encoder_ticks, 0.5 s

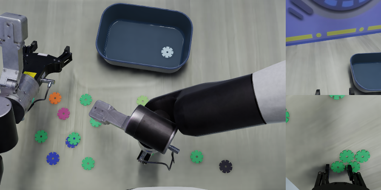R joints 91 14 -121 -107 136 44 -46, 254 -12 16, 0 0 -100, 86 -50 0, 42. L joints 3 25 5 -126 -39 60 18, 462 216 156, 81 -14 -57, -17 -98 -1, 69. Camera 149 2 858, 28 0 -96, -1 -100 -1
3086,2213,666,828,3592,2547,1526,42,2087,2335,2101,616,1599,2735,2254,69

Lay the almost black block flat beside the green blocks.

3134,2315,653,721,3581,2556,1522,43,2087,2335,2101,616,1599,2735,2254,69
